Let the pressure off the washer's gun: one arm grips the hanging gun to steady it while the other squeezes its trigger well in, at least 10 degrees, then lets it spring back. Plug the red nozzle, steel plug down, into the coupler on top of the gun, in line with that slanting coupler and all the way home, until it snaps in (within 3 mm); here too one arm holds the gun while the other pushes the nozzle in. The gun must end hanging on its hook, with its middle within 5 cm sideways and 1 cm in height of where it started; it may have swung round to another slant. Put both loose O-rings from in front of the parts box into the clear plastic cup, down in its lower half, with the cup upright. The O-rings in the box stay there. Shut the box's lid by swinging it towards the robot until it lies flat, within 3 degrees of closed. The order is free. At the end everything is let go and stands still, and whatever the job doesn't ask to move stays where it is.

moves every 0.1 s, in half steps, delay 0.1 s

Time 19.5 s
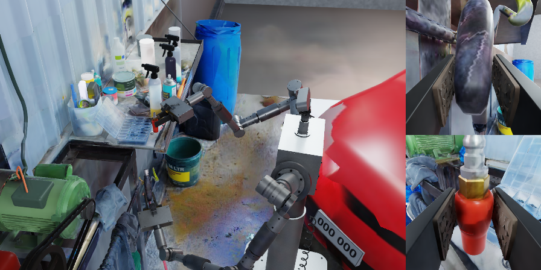C534 R444742630422520441439496579028e546802705 L434831610470466589595499531029e527826494 E500519

R539492520522494519490
R544496525524492520490
R547494526525492522490
R547494526527492523490
R544496525527492523490e510512526
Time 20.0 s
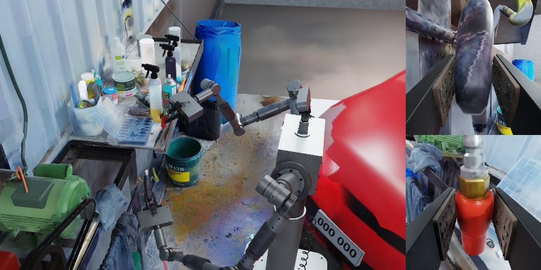C534 R456740635422518440438466570028e548805714 L434831610470465589595499531029e527826494 E500519

R544496525527494522490e511514524
R541502522525494522490
R537508521525492522490
R533520520527492522490
R530524517527494522490
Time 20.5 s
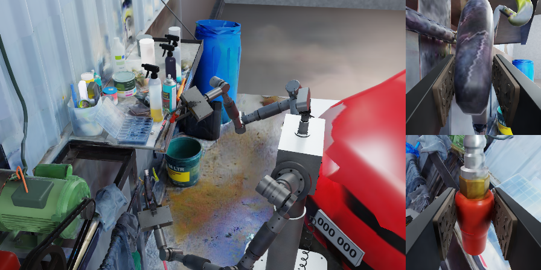C534 R466741640423517439443440556028e550809722 L434831610470465589595499531029e527826494 E500519

R525534514527494522490e528526534
R520542511527492523490e535530530
R510550507524494520490
R508554506522494519490
R505554505522494519490
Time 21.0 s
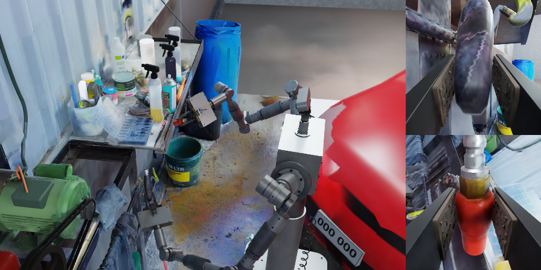C534 R472753643423515438457416532028e559815733 L434831610470465589595499531029e527826494 E500519

R503556503521496517490
R503554503521496517490
R503552503521494517490
R503554503522494519490
R503554503522496519490
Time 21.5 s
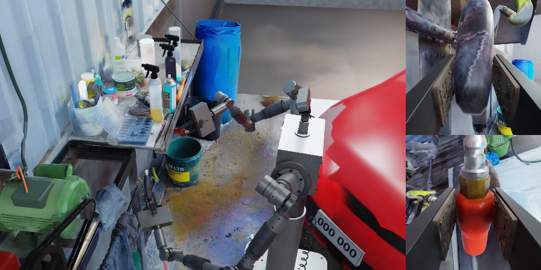C534 R472766644423515438470406514028e567819743 L434831610470465589595499531029e527826494 E500519

R502556501524496520490
R500554500527494522490
R498548499527494522490
R498544494527494522490
R496542493527494523490
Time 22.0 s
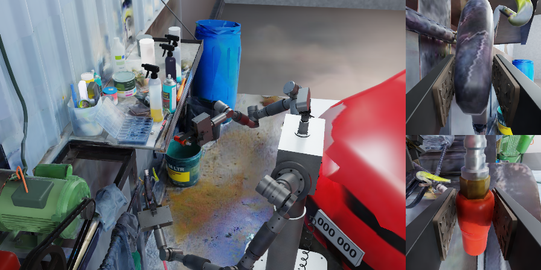C534 R473781643424515437492401487028e573819754 L434831610470465589595499531029e527826494 E500519

R494540493525496524490
R494538493525496522490
R495536491527494523490
R489534491527494523490
R485532490525496524490
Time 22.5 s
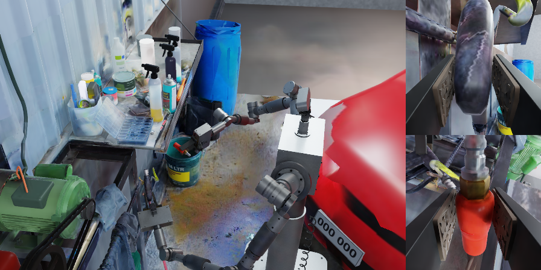C534 R471791640424514437513407465028e574817759 L434831610470465589595499531029e527826494 E500519

R477528486524496526490
R471526485522496527490
R462518484516498527490
R454510484511498526490
R449504481508498523490
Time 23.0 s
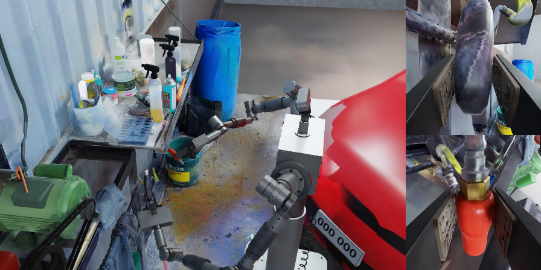C534 R462797637423505437537423448027e570815758 L434831610470465589595499531029e527826494 E500519

R448500484504500522490
R449498483504500522490
R451498483504500520490
R471496487501500512490
R476498490501500510490
